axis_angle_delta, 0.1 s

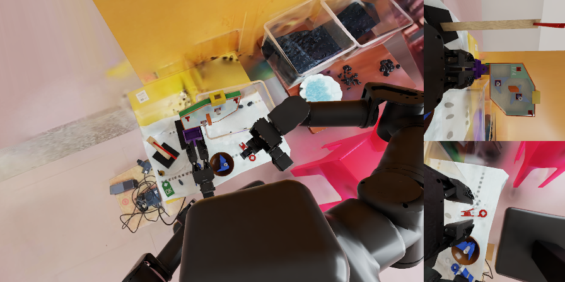R 253 -218 54, 0 0 -100, -19 98 0, 47. L 375 -11 98, 98 -18 6, -18 -98 0, 9. Camera 158 26 900, 24 -13 -96, -45 -89 1

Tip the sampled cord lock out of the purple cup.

right gripper: 4.8
left position: 1.0 -0.3 -0.1; rotation: 0.86 0.38 -0.34 0.2; gripper: 0.0
